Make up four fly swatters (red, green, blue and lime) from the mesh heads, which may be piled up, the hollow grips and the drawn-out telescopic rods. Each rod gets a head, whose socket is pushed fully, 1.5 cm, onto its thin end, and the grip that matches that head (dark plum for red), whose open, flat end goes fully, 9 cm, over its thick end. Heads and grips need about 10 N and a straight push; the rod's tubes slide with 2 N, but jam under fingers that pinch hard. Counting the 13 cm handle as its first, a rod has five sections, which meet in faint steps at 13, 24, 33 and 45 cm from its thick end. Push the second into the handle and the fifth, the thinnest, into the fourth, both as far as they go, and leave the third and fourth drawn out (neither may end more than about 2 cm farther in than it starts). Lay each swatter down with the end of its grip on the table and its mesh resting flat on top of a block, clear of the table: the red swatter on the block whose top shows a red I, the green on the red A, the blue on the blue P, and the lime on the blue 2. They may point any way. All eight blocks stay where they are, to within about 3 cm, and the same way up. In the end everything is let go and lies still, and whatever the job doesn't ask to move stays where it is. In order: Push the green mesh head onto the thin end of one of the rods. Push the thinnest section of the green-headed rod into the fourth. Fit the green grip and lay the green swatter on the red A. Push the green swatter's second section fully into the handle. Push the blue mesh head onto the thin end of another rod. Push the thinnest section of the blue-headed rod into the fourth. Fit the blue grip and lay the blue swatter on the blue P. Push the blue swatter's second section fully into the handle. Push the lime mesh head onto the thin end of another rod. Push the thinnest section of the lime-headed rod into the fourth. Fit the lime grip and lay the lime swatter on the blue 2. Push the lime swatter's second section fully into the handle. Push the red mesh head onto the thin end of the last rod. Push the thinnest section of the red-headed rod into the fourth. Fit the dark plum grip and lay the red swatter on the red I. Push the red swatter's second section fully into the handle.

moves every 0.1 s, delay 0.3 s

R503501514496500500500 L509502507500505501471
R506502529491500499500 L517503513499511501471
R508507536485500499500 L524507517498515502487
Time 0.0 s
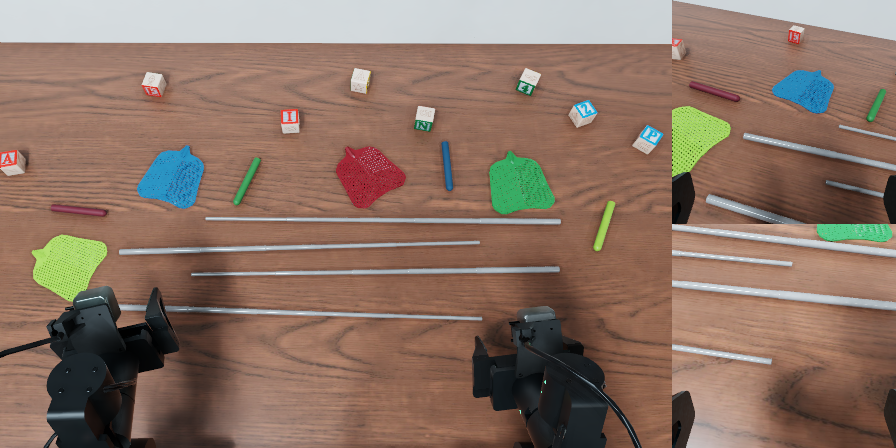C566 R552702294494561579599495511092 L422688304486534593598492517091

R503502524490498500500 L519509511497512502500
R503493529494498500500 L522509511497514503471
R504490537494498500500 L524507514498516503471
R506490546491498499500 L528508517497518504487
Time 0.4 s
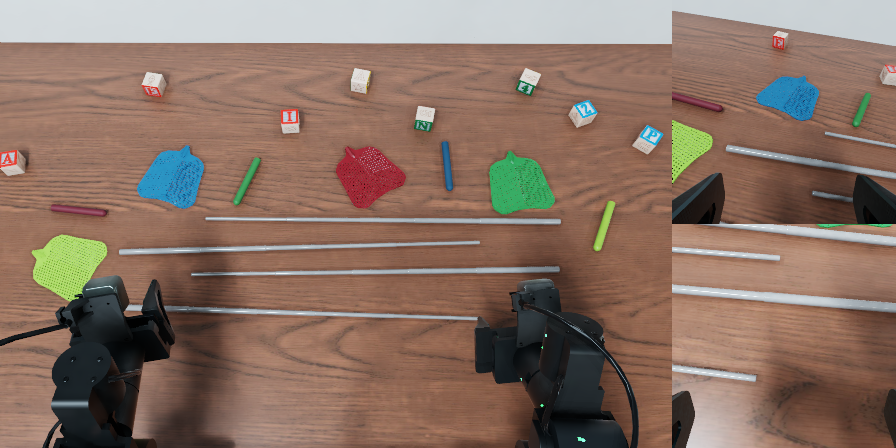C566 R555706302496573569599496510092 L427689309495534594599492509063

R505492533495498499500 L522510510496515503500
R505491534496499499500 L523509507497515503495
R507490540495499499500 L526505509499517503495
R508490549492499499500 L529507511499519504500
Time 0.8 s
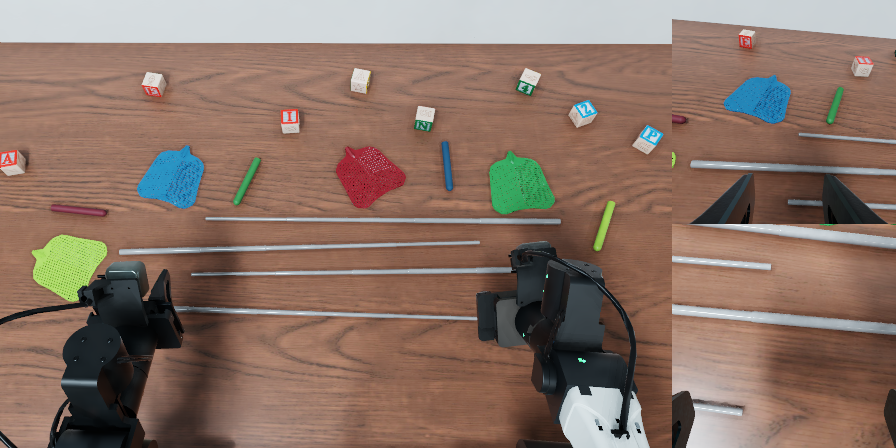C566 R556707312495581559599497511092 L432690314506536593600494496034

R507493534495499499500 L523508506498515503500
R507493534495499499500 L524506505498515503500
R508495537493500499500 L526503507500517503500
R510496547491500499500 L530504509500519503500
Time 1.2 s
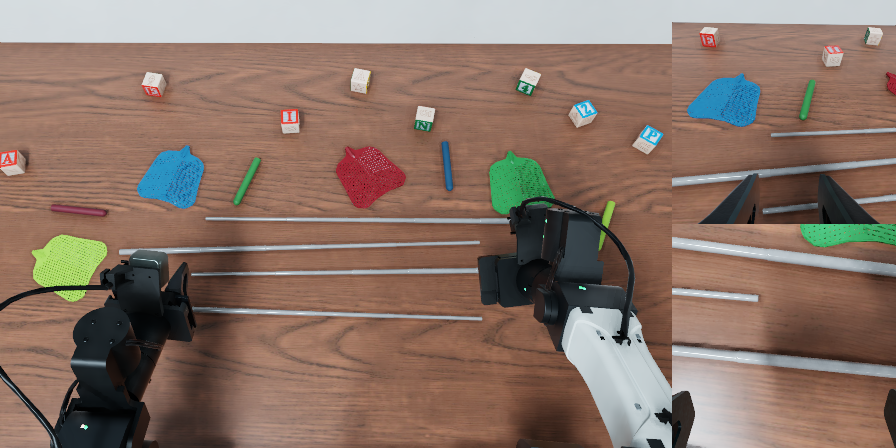C566 R558706324495586551599498512092 L439692317518537591598495482030

R509495534495500499500 L523501506500515503500
R509495535495500498500 L524498505501516503500
R510496537492500498500 L526493507503517503500
R511497548491500498500 L530491510504520502500
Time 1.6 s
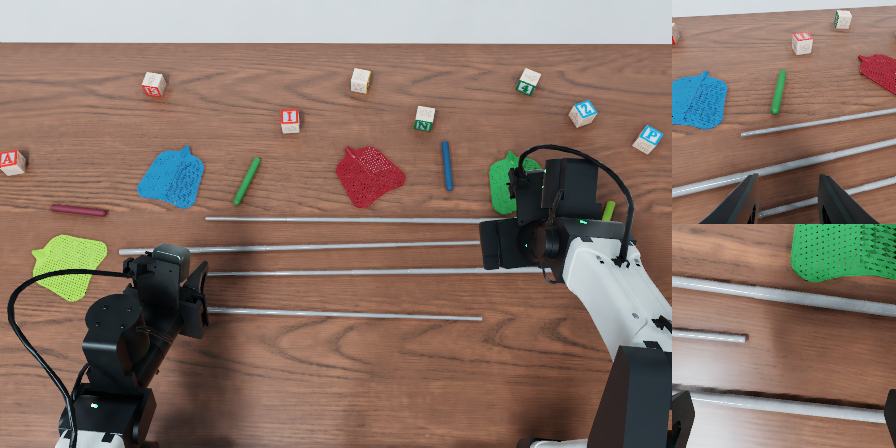C566 R560706335495591541599500512092 L445697319529541586595496469030

R510497535495500498500 L523489509503516502500
R510497535495500498500 L524487508504516502500
R511497537492500498500 L527487508505518502500
R513500548491500497500 L530489509505520502500
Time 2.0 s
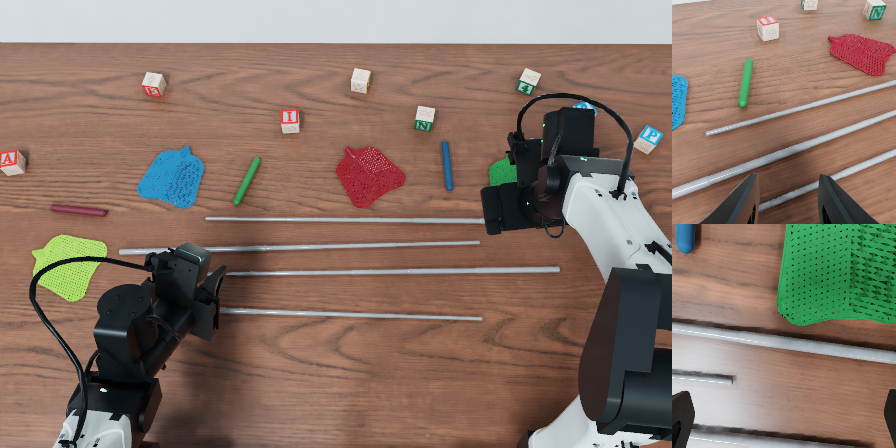C566 R562706346494595531599502513092 L450700320540544580590496457030

R511501535495500497500 L523488508505516501500
R512501535495500497500 L523488506505516501500
R512499536492500498500 L525488506505518501500
R514501547491500497500 L528489506505520502500
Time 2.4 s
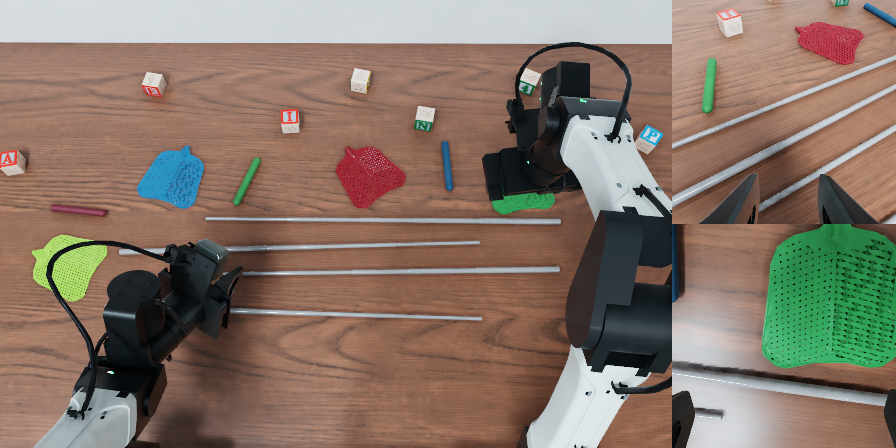C566 R564707357495598520599503512092 L456701321550545574583497445030

R511504534494500498500 L522487506506516501500
R509504521 L525489504506519501500
R506500508 L529492502505523501500
R506498506 L533493500505528502500
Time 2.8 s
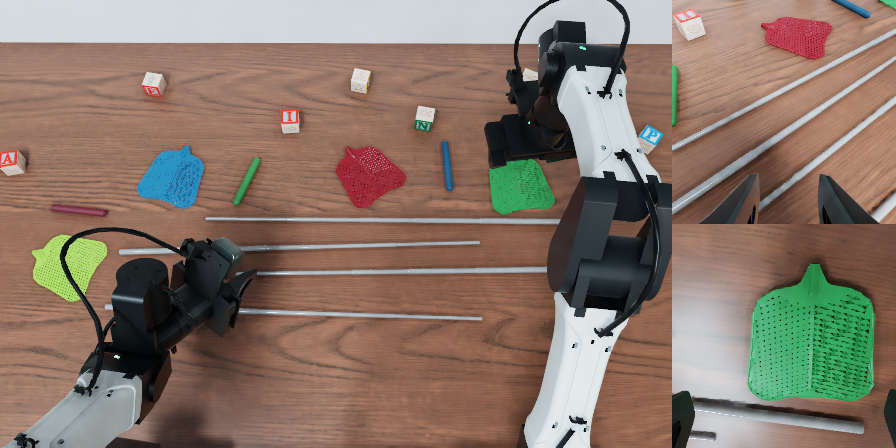C566 R566707368495600507599504512092 L461702321559547566575497434030

R505500503 L534494497505530502500
R505501503 L532494493506531501500
R505502502 L530494492506531501500
R503502501 L528494490506532500500
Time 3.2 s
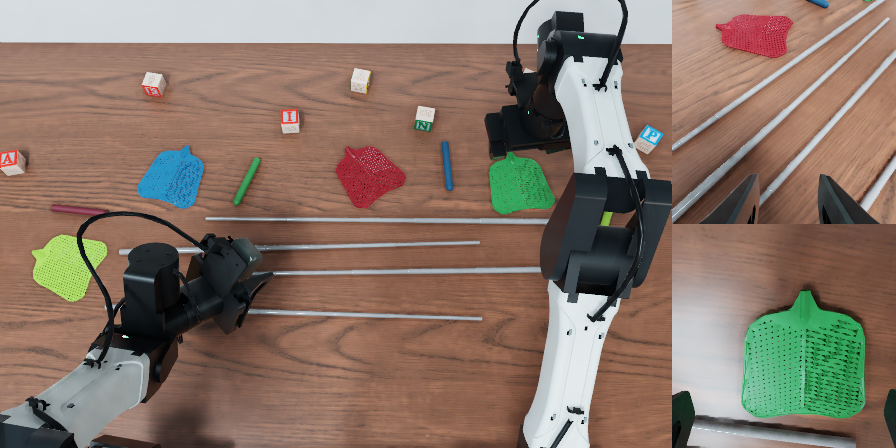C566 R566706370496600508599503512092 L468704320570550551560497420030

R501502500 L526493491508531500500
L520490495509524498500
L517490495509523498500
L515492495507522498500
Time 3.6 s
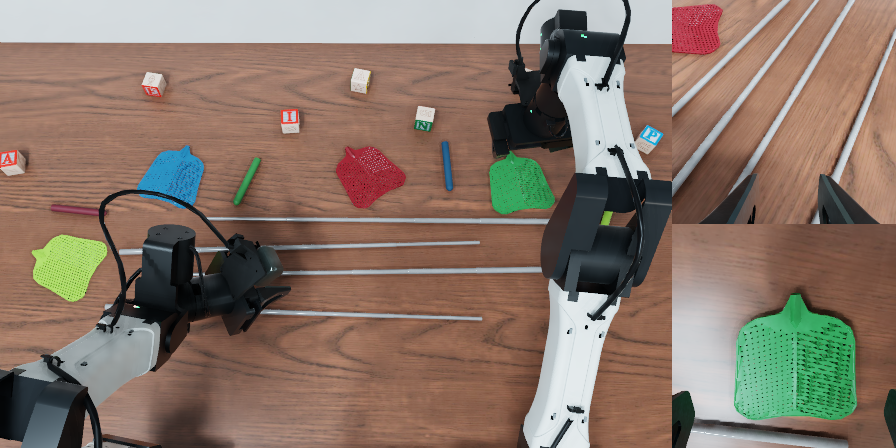C566 R568707370497600508599502512092 L475707315580554528537494407030

L514492496508521498500
L512490500509516497500
L512490500508515497500
L511492498506515497500
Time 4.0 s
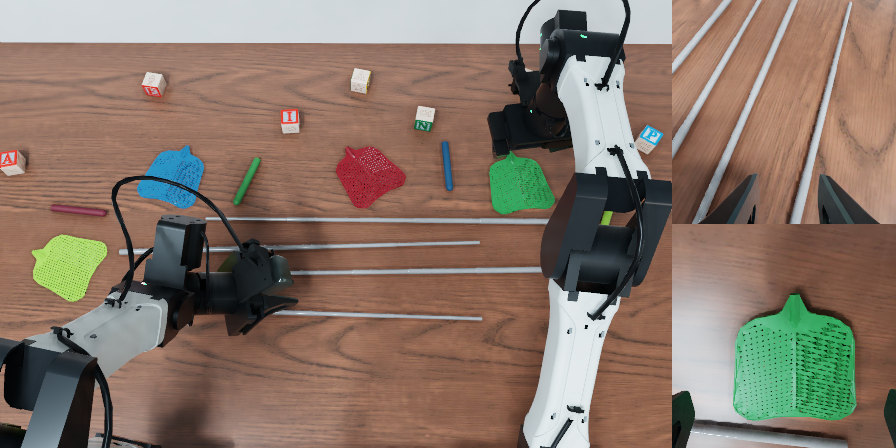C566 R568707370497600508599502512092 L477708312583555513519494402030

L511494498506517497500
L511494498506517497500
L511492501507514496500
L510490504508510495500
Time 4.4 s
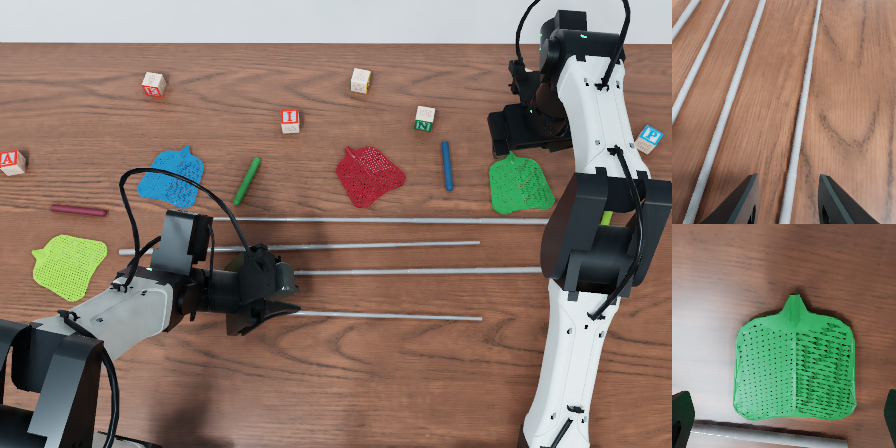C566 R568707370497600508599502512092 L479709310583556503508494400030

L509490505507507495500
L508491505505505496500
L507491505503504496500
L507491505503504496500
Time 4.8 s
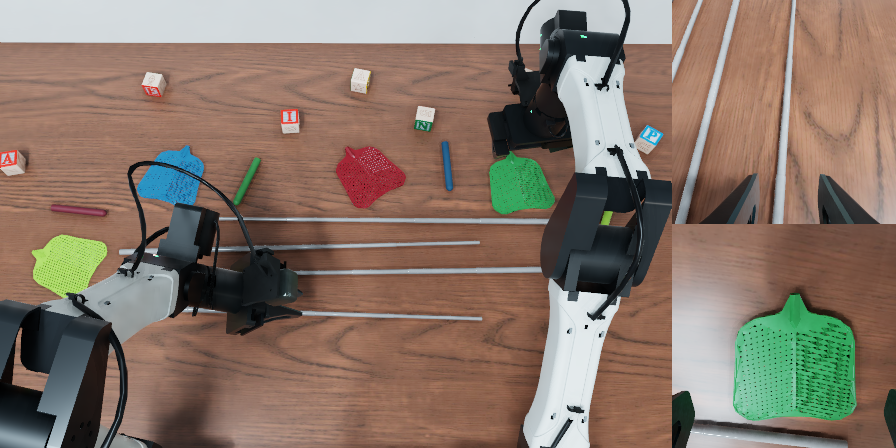C566 R568707370497600508599502512092 L479709309583555497499497400030

L506493503502503497500
L504496501501502498500
L502498500
hold
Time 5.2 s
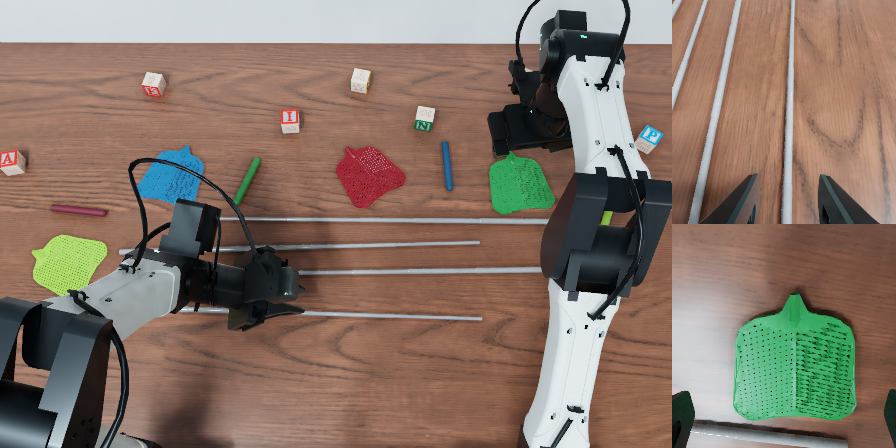C566 R568707370497600508599502512092 L481708310585553496496500400030

hold
hold
hold
R501514504 L505510500500500500495
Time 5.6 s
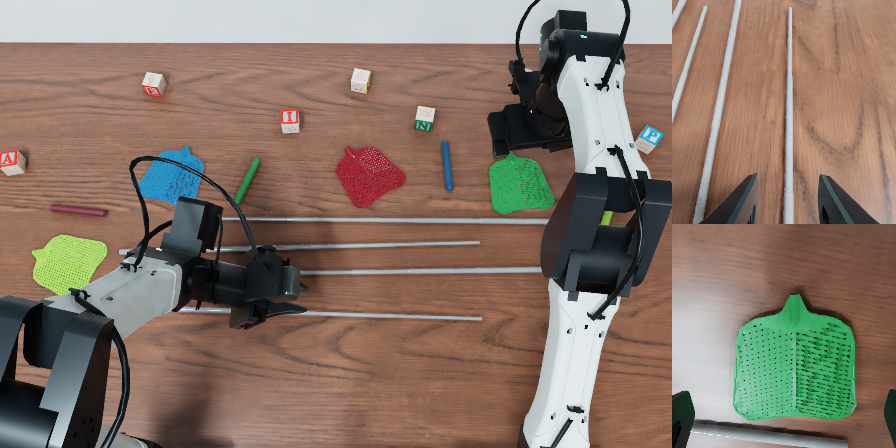C566 R568707370497600508599502512092 L482707310585552496495500400030

R501524508501501500500 L509518500500500500495
R501525506 L507519497
R500526502 L504521492494498502500
R500526500 L503522491494497502500
R500527501 L503523490494497502500
R500526499497501500500 L501522489493497503500
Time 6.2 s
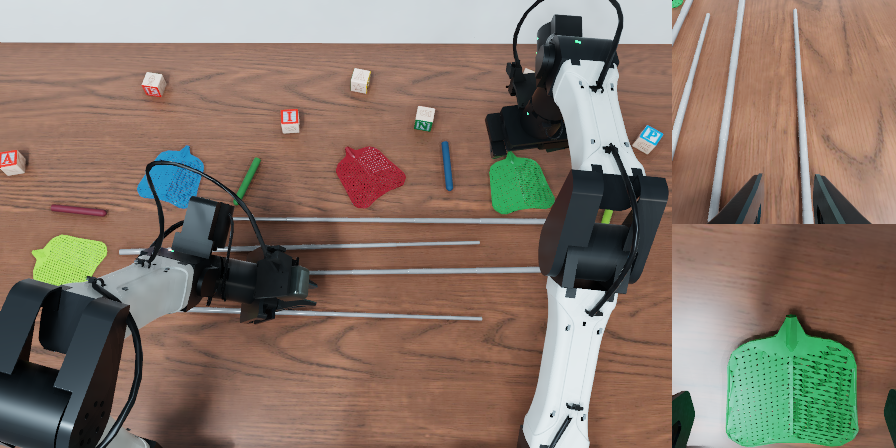C566 R568712373497599510599502512092 L485710312586551496492506400026

R500521498 L499518490494497503500
R501513498 L498517492495497503494
R501507497 L497517492495497504494
R500507497 L497519492495497504500
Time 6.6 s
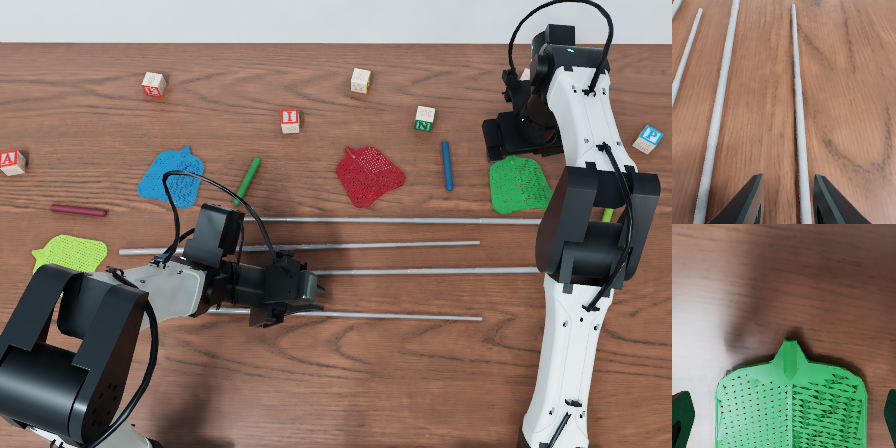C566 R568718374497600509599502512092 L488714312587550495492505400026

R500507497 L498518492496497504500
R500506497 L497519492496497503500
R501507497 L496516492495497503500
R500506496 L495514492495497504500
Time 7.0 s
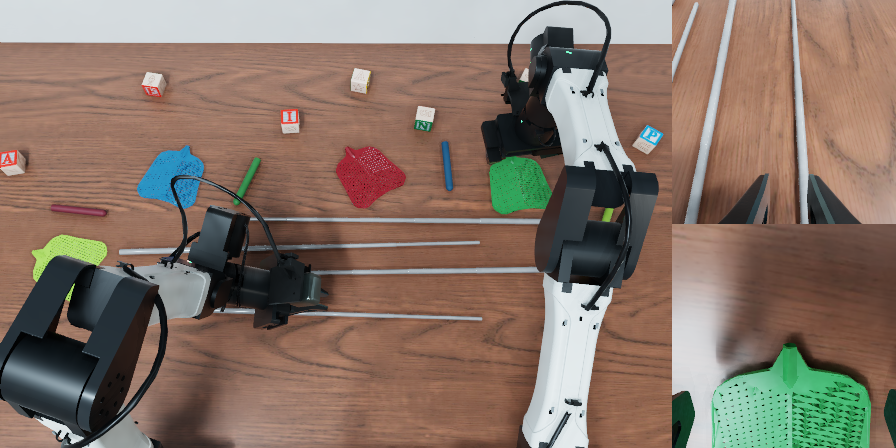C566 R568719374497600509599502512092 L489716312587550496492505400020

R500504497 L495510492496497503500
L495509493497497503500
L495509493497497503500
L495509492496497503500
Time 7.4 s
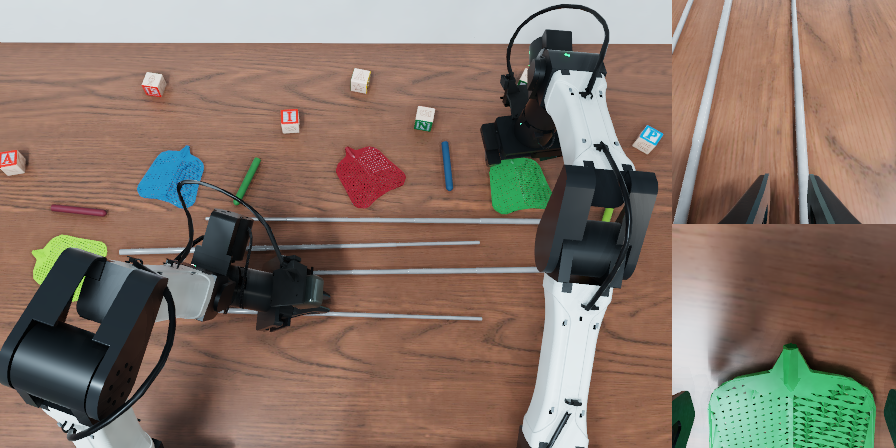C566 R568720373497600508599502512092 L489718311586550495493504400020

L496507495497498503500
L497504498
L498502499
hold
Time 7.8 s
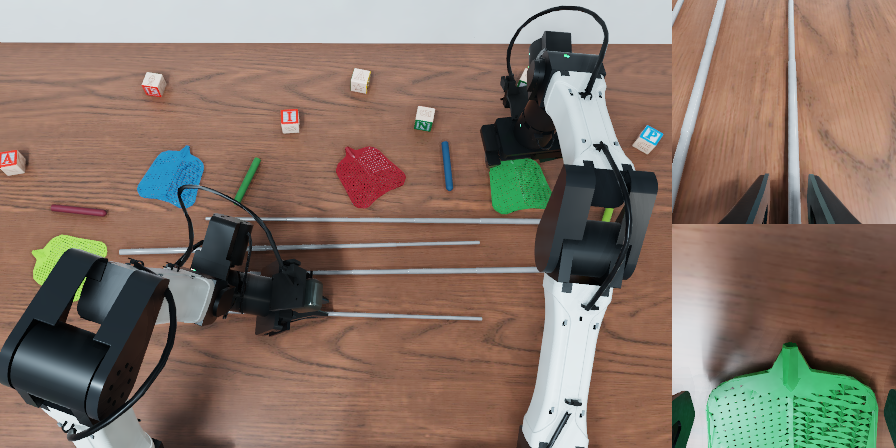C566 R568720373497600508599502511092 L488720310586552496494501400020

hold
hold
hold
hold
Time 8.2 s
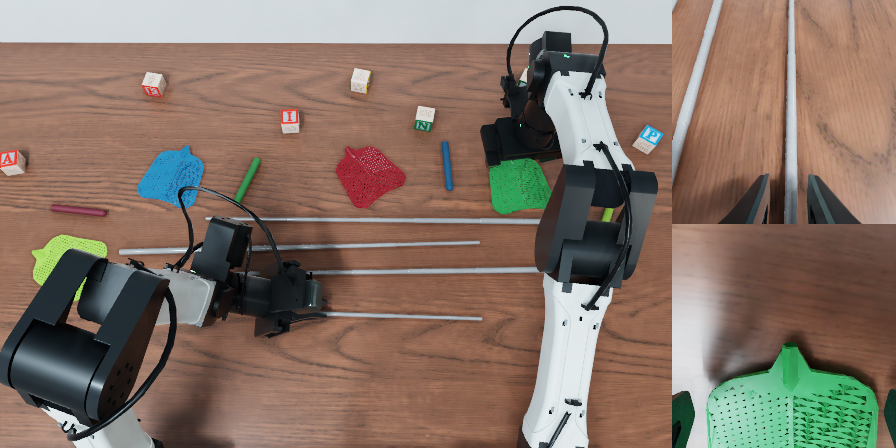C566 R568720373497600508599502511092 L488721310585553496495500400020

hold
R499501502 L500501500
R499503503 L500503500
R499504502 L500505500
R500506502 L500507500
R501507500501501500500 L501507500
R502508496 L501507500
R501504494 L501505500
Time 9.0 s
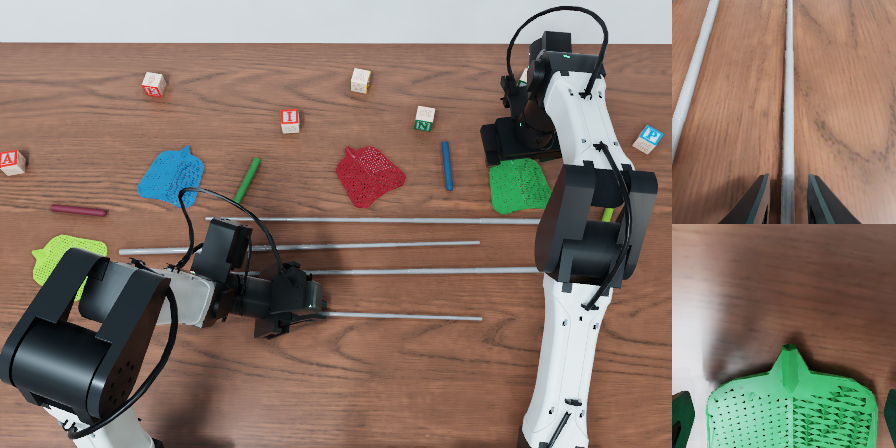C566 R568720374497600509599502511092 L488722309585553496495500400020

R500497498 L501504500
R500497498 L501502500
R500497498
R500497498
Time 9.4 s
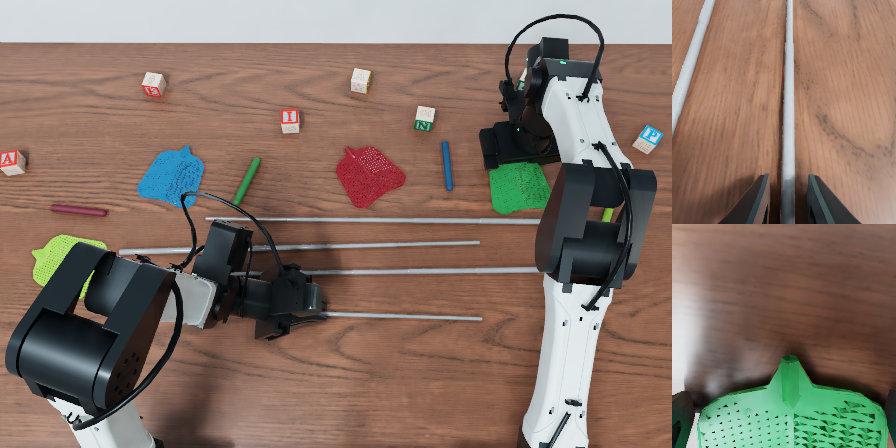C566 R568723374497600509599502511092 L488723309585553496495500400020

R500497498
R500497498
R500497498
R500497499
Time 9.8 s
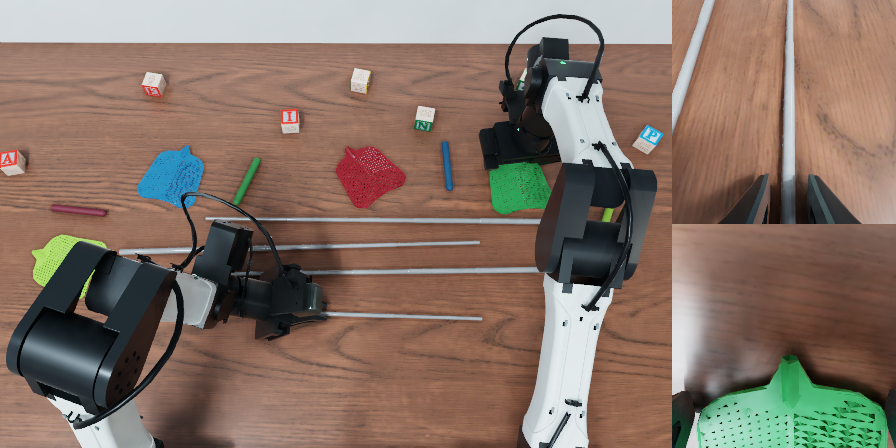C566 R568723373498600509599501511092 L488723309585553496495500400020

R500497500
R500497501
R500497501
R500497501
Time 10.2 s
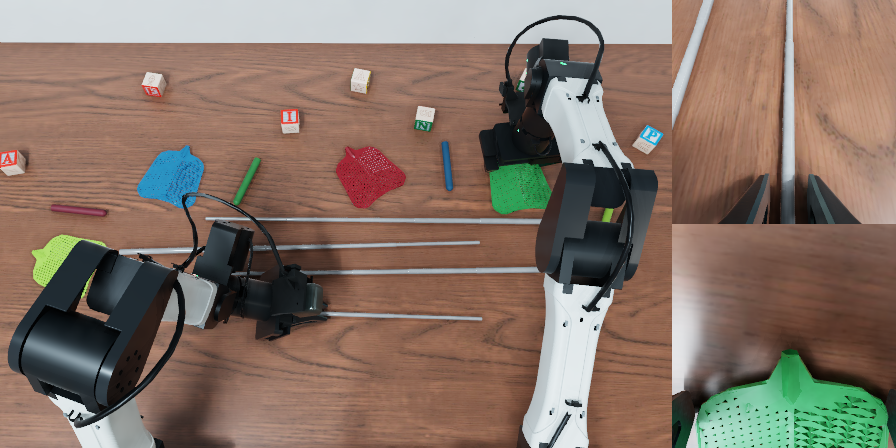C566 R568723373498600509599501511092 L488723309585553496495500400020

R500497501500500500495 L500500500500500500495
R500497501501500500495 L500500500500500500495
R501497503501500500492 L500500500500500500492
R501497502501500500492 L500500500500500500493
R501497502501500500495 L500500500500500500494
R501497502501500499495 L500500500500500500495
R501498502501500499506 L500500500500500500495
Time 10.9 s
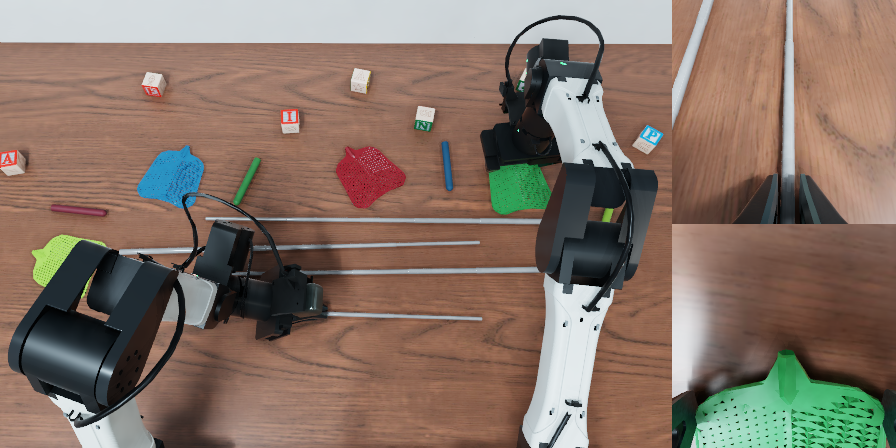C566 R568723373498600508599501511087 L488723309585553496495500400010

R500498502 L500500500500500500495
R500498501 L500500500500500500495
R500498501 L500500500500500500506
R499490500 L500496500
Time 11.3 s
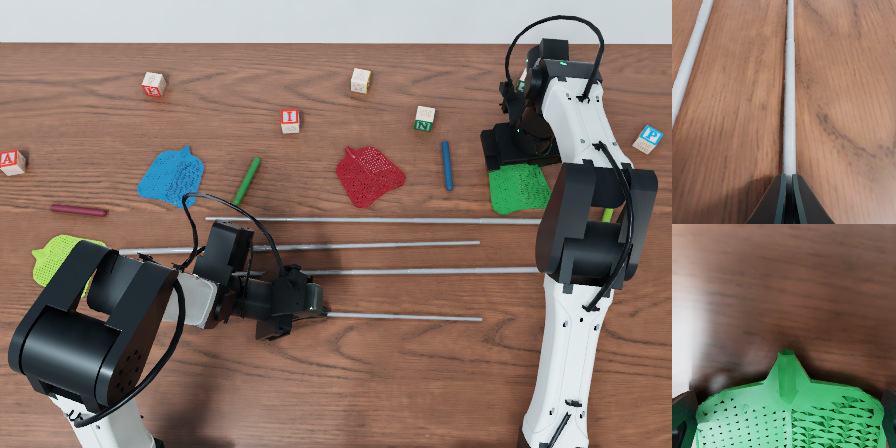C566 R568723373498600508599501511087 L488723309585553496495500400006

R499482500 L500491499
R499472495501494500500 L501489492500498497500
R498462494504489500500 L503487487501495494500
R496463486504482500500 L503488490501496495500
R495472475502477500500 L502490494497497497500
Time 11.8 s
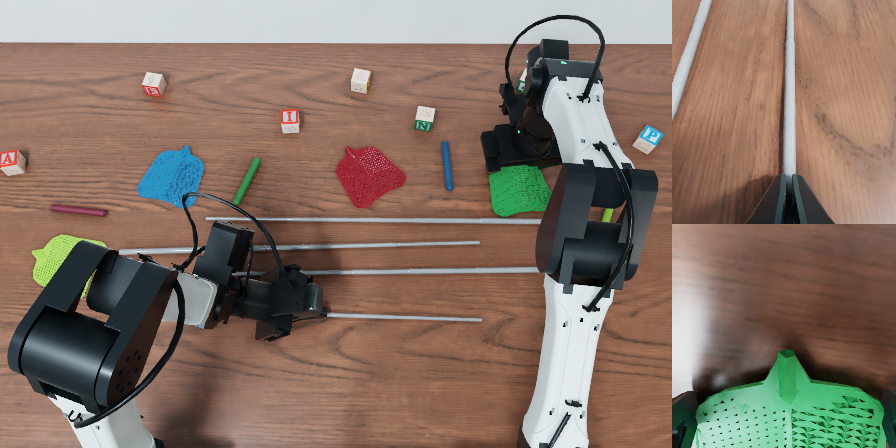C566 R568721371497600506599502511087 L488723308585552496495500400006

R494492468499473500500 L502490501
R493505468499471500500 L502490503
R493510468499470501500 L502490503502500498500
R493509467499470501500 L502490503503500498500
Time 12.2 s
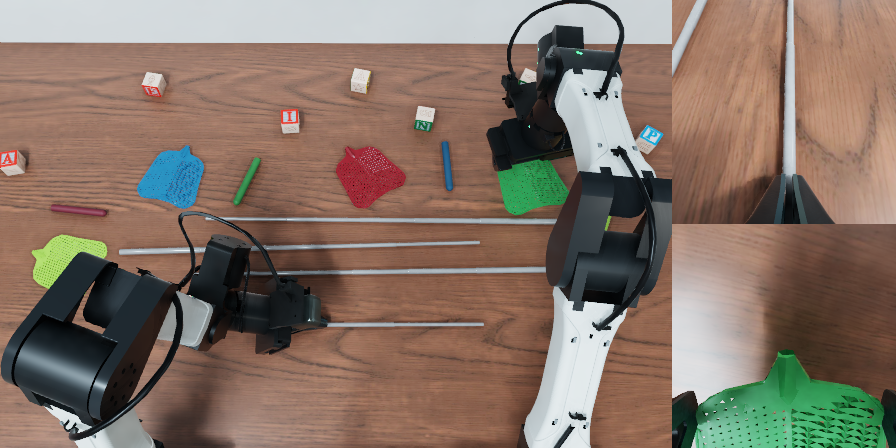C566 R567709365498600509596500527087 L488723305587550498499498400006

R492506468500470502500 L502491502502500498500
R492505469500470502500 L501495500
R492506469500469502500 L501498500
R492508469500469502500
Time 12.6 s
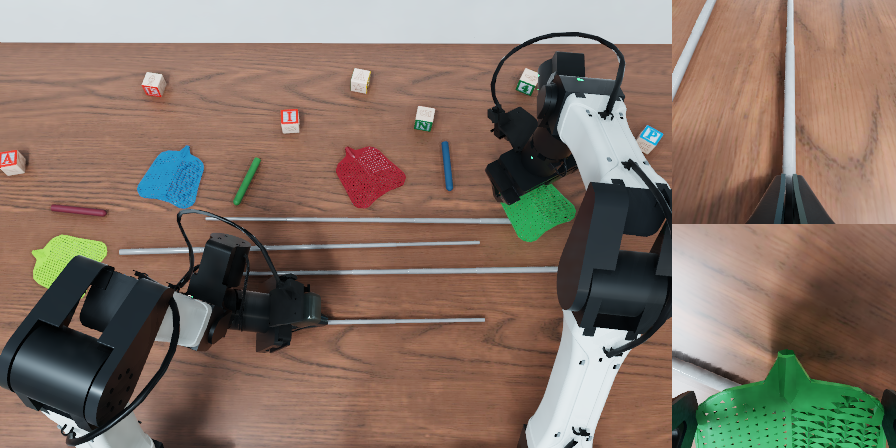C566 R566711354495600507586500552087 L489721306587549500500500400006

R491508468500469502500
R491508468500469502500
R491508468500469502500
R491508468500469502500
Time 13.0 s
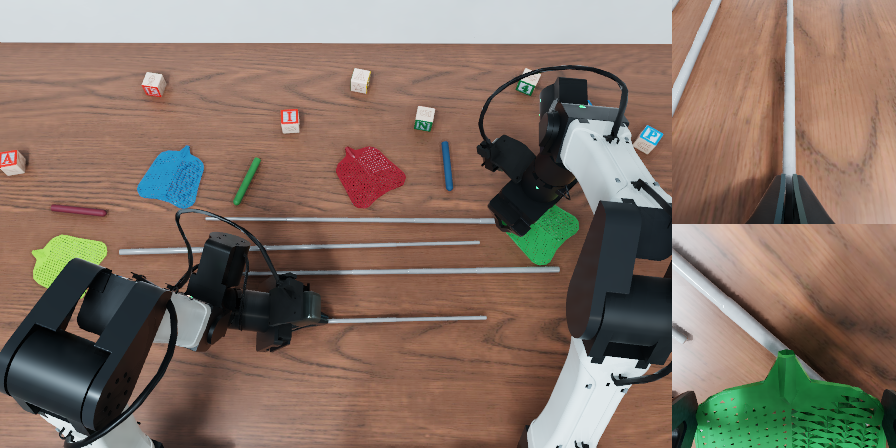C566 R564712343493600505568501573087 L489720306587549500500500400006

R491509468500469502500
R490509468500469502500
R492507478500477502500
R492507480500479502500
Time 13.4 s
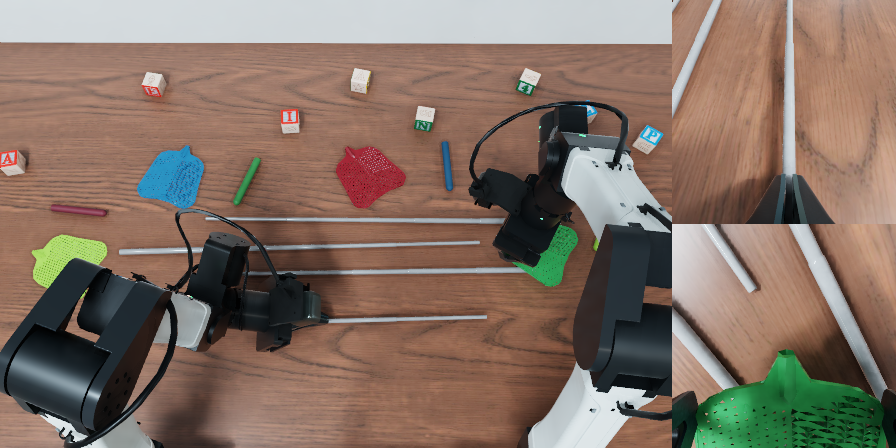C566 R563713333492600503545501589087 L489720306587549500500500400006

R492508481500480502500
R491508478499480502500
R492507485500484502500
R493507488500486502500
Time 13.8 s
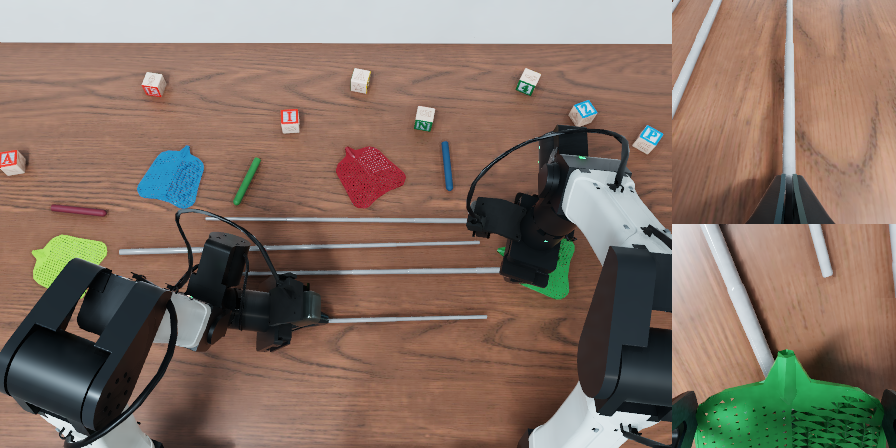C566 R562714326491600502527501596087 L489720306587549500500500400006

R493507488499488502500
R493507486499488503500
R493507487499489503500
R493507488499489502500
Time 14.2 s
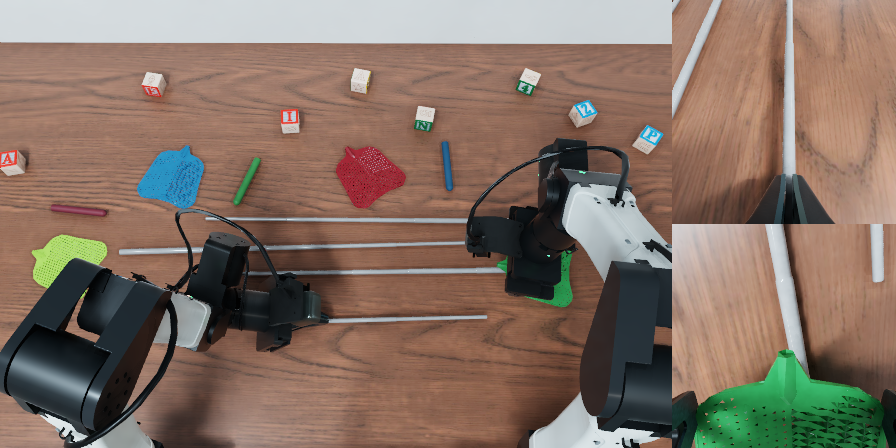C566 R561714322491600501515500599087 L489720306587548500499500400006

R493507488499489502500
R493507489499490502500
R494506492499492502500
R494506495499494502500
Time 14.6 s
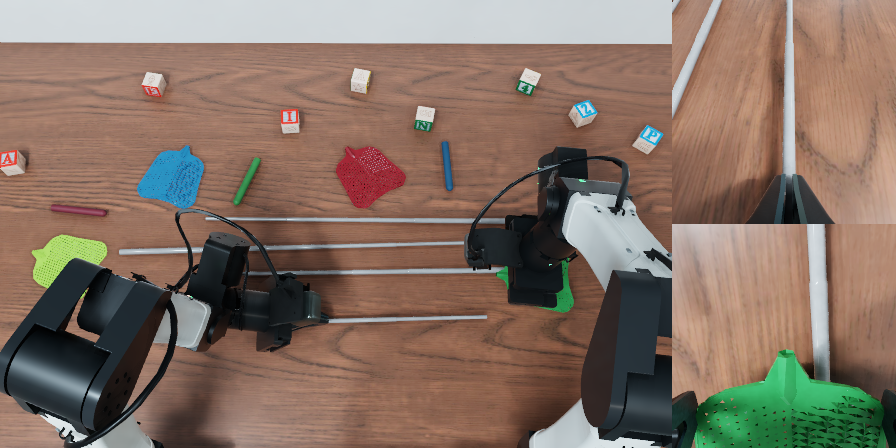C566 R561715319491600500507501600087 L489720306587548500499500400006

R494506496499495502500
R494506495499496502500
R494506495499496502500
R495505496499497502500
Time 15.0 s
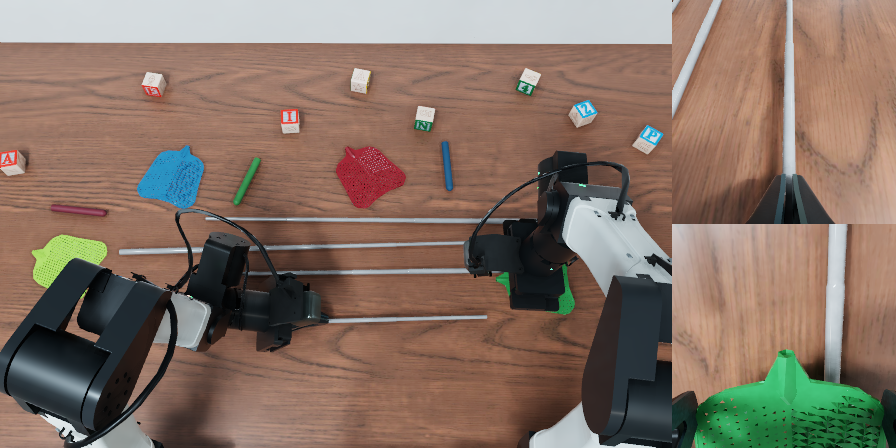C566 R560715319491600500503500600087 L489720306587548500499500400006

R496503499
R497502499
R498502499
R499502499
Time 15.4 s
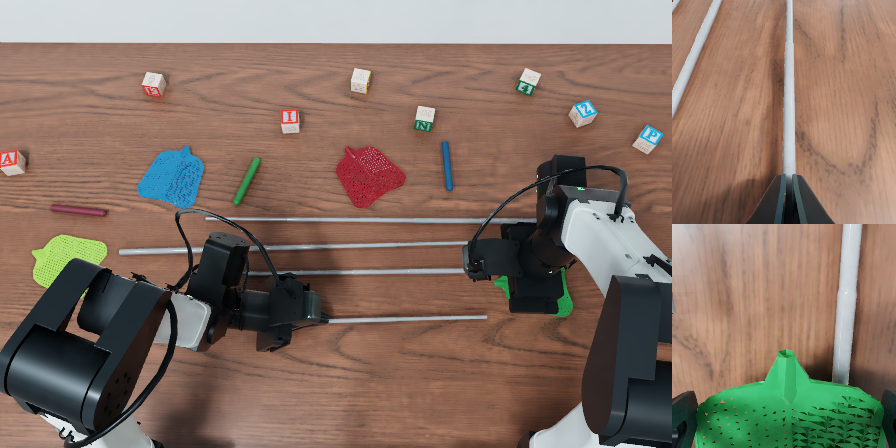C566 R560716318490599499501501600087 L489720306587548500499500400006

hold
hold
hold
R500503492499501499490
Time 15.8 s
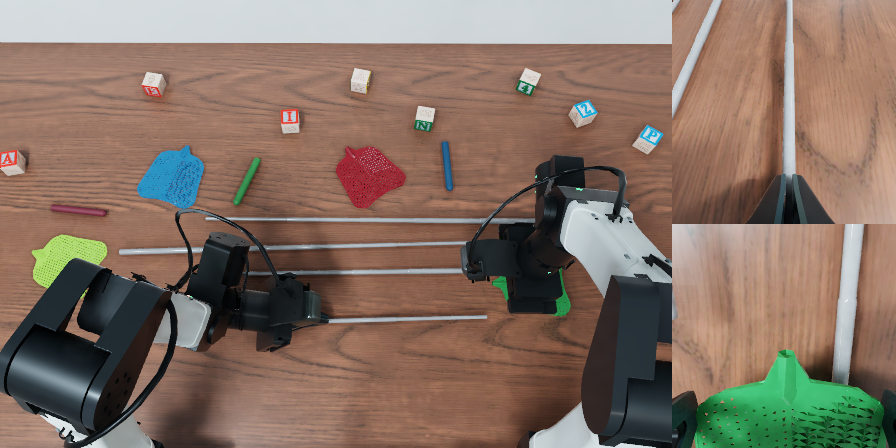C566 R559716318489599499500501600087 L489720306587548500499500400006

R500504484
R500502486
R502498488
R502498490503501497490
R502498488502501497490
R503498493501501497490
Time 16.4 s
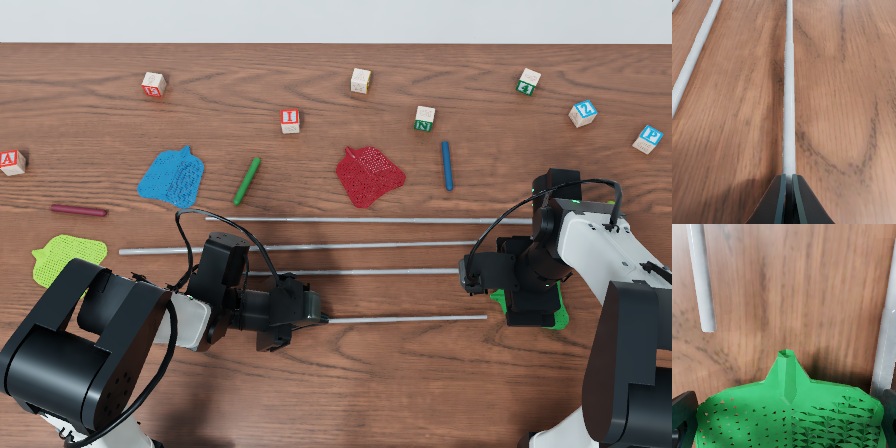C566 R558718313489599497500503600087 L489720306587548500499500400006

R504498495501502497490
R505499494501502497490
R505498493501502497490
R505498493501502496490
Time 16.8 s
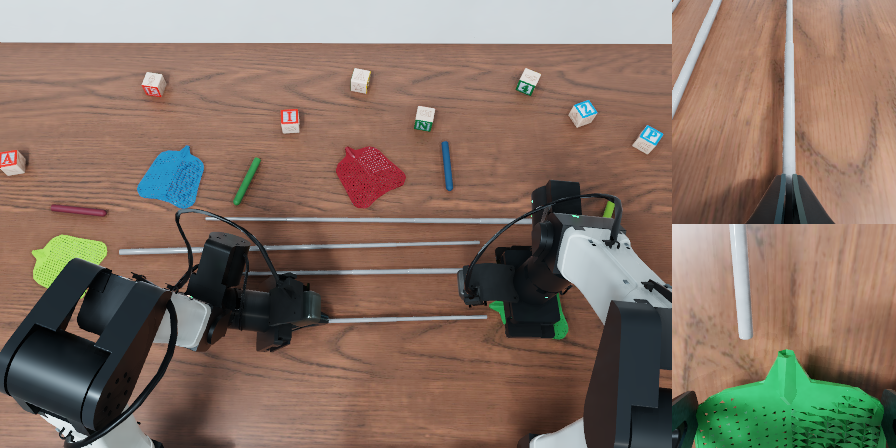C566 R558718309489599498499502600086 L489720306587548500499500400006

R505498493501502496490
R505499495501502496490
R505498498501502497490
R505498501501502497490
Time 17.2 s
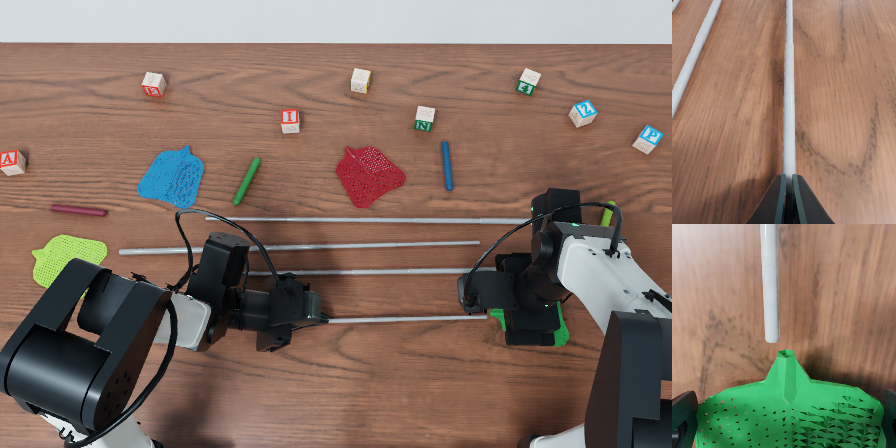C566 R558719306490599497499503600086 L489720306587548500499500400006

R505497501501502497490
R505497501501502497490
R505497501501502497490
R504498501501502498490
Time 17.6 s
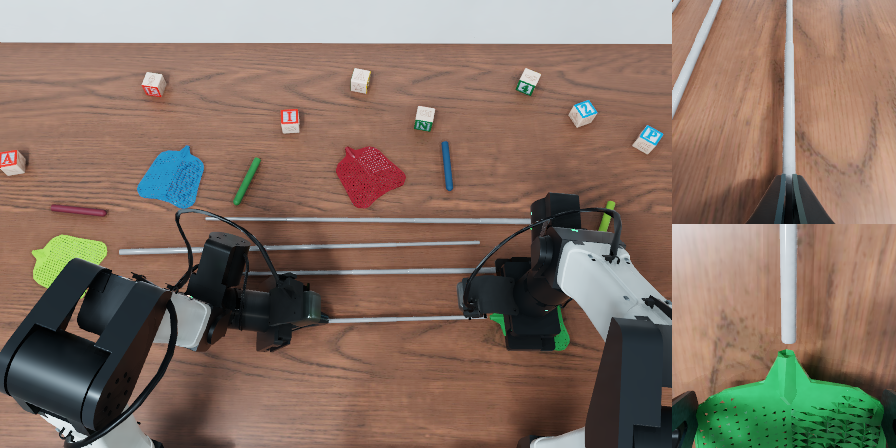C566 R558719305490599497499502600086 L489720306587548500499500400006

R502499500
hold
hold
hold
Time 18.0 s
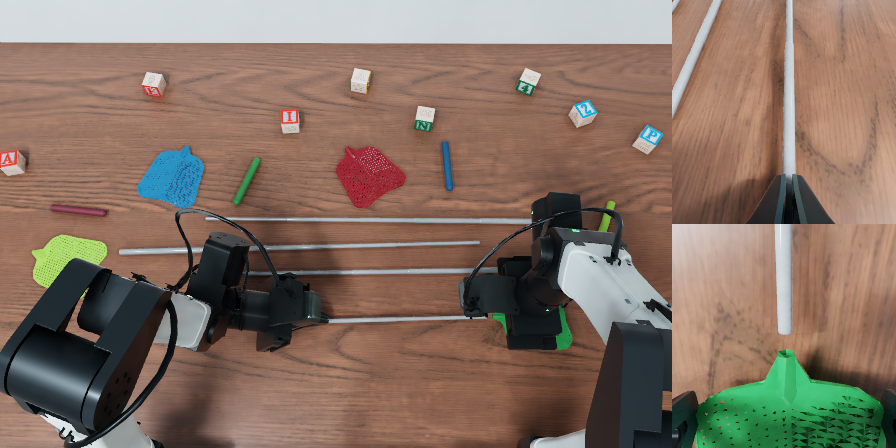C566 R559718305492600499500501600086 L489720306587548500499500400006

hold
R499501500
R497501500500500499490
R495501500
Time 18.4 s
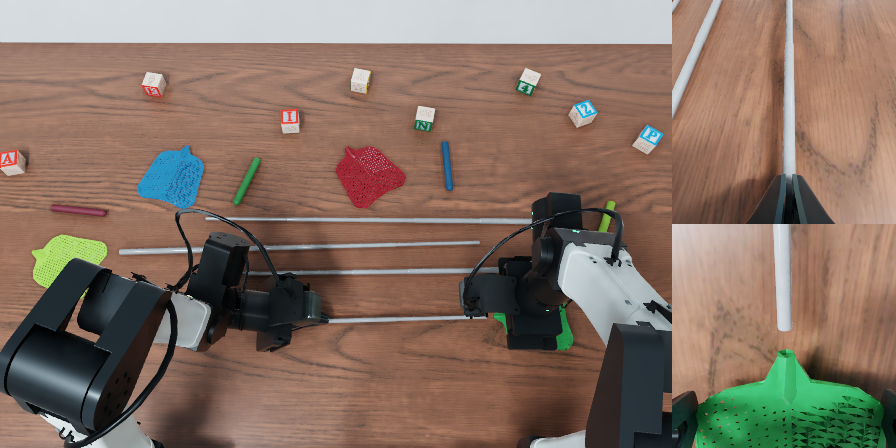C566 R559718305492600499501501600086 L489720306587548500499500400006

R494501500
R497501500
hold
hold
hold
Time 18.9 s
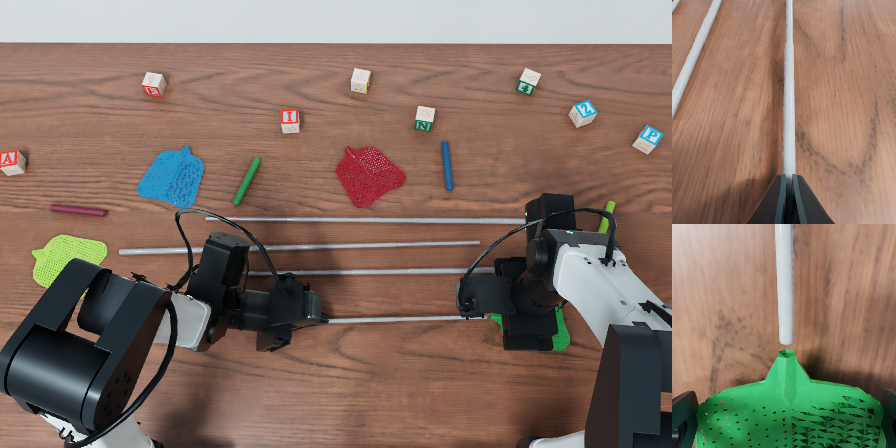C566 R557719305493600499501502600086 L489720306587548500499500400006

hold
R497500500500498500490
R495500500
R495500500500498500490
R496500500
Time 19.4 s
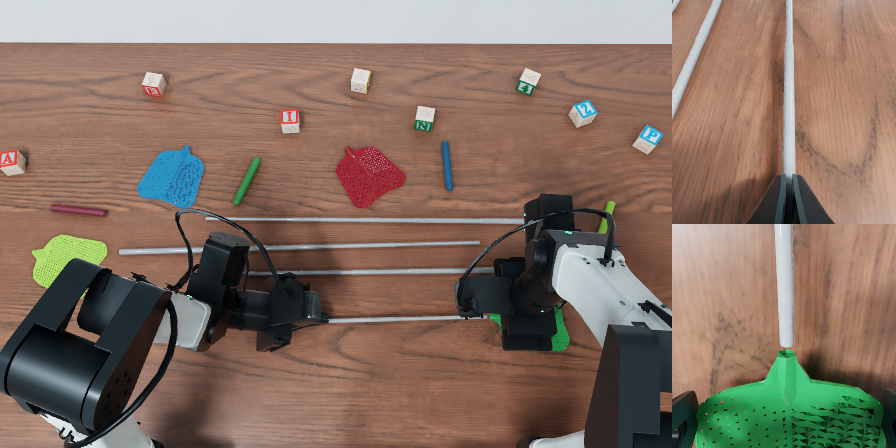C566 R557719305493600499501502600086 L489720306588548500499500400006

R493500500
R490500500500501500490
R479501499
R467502499
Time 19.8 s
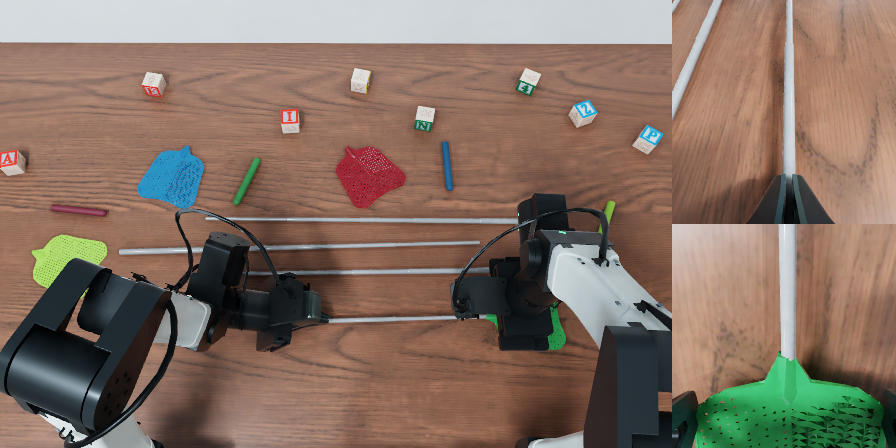C566 R555719305494600499499501600086 L489720306587548500499500400006

R456502498500502503490
R452502498499504504490
R460502498499505504490
R462502499498505505490
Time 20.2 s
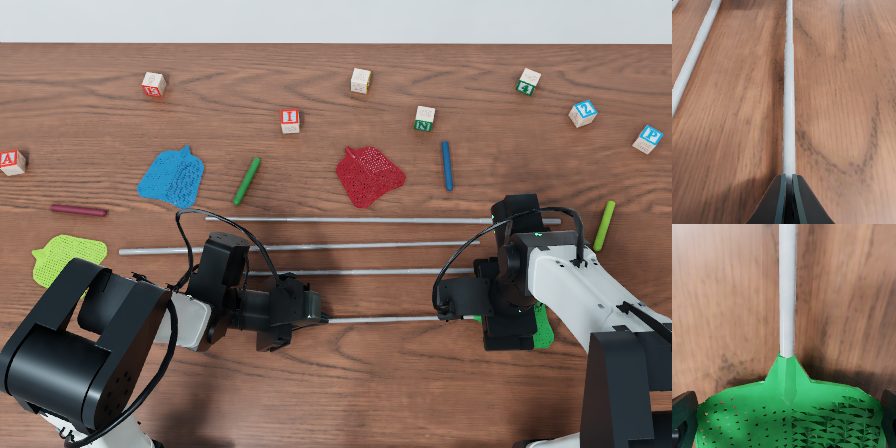C566 R548719306497600500497500600086 L489720306587549500500500400006

R464503500498504505490
R464502501497503505490
R472501503498503504490
R475500504498502505490
